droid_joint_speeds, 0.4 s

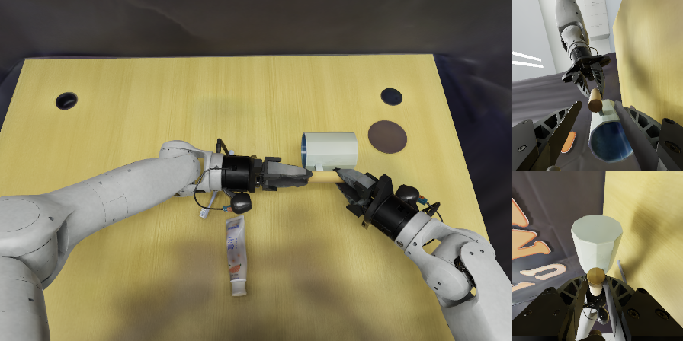R joints -115 -51 94 -113 133 28 -10, 417 -159 162, 74 64 -20, -26 0 -97, 22. L joints 27 -61 15 -65 55 -33 52, 411 -96 163, -7 -100 -1, 17 0 -99, 59. Camera 107 7 818, 44 -1 -90, -2 -100 0

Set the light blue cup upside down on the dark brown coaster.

[0.00, 0.00, 0.00, 0.00, 0.00, 0.00, 0.00, 1.00, -0.03, 0.07, 0.01, -0.04, 0.02, -0.03, 0.03, 0.27]
